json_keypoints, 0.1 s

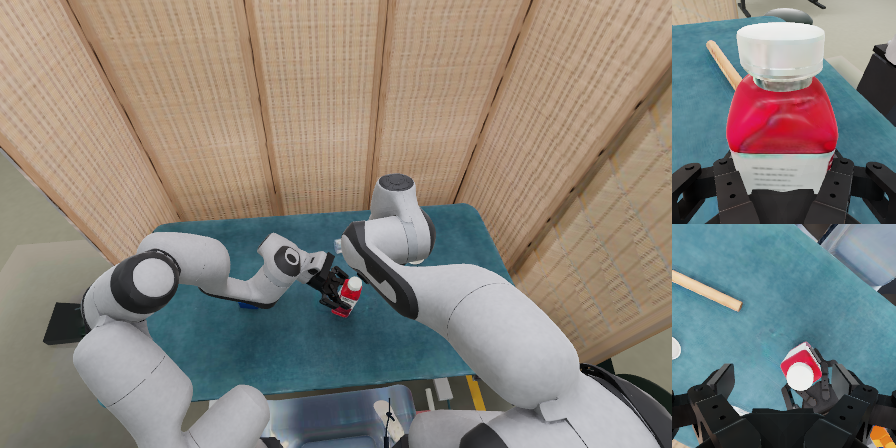R 405 -111 308, 0 0 -100, -63 77 0, 85. L 435 -39 107, -27 -78 -56, -95 31 4, 57. Camera -85 23 1083, 65 -2 -76, -2 -100 1
{"right": {"points": [405.4, -110.9, 427.6, 438.5, -151.4, 307.6, 372.1, -70.1, 307.7]}, "left": {"points": [467.5, 54.2, 174.5, 398.2, -27.4, 108.1, 471.0, -51.0, 105.2]}}

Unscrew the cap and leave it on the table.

{"right": {"points": [438.4, -73.7, 428.0, 461.0, -120.3, 307.7, 413.6, -26.7, 308.3]}, "left": {"points": [482.8, 53.6, 165.9, 430.9, -47.7, 123.5, 466.4, -59.0, 123.5]}}
